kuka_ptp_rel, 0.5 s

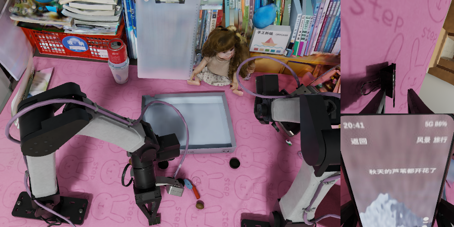R joints 10 100 47 -5 56 50, 370 -389 93, 43 -77 -47, -86 -51 3, 78. L joints -62 107 52 -45 44 12, 17 34 30, -67 -22 -71, -66 -26 70, 22. Camera -213 -49 834, 58 7 -81, 12 -99 0

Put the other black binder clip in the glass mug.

R: PTP_REL {A1 8.18, A2 -3.22, A3 7.63, A4 -20.83, A5 -10.06, A6 -0.95}
R: GRIP(66.5)
L: PTP_REL {A1 0.00, A2 -0.05, A3 0.24, A4 -0.46, A5 -0.26, A6 -0.17}
L: GRIP(21.8)
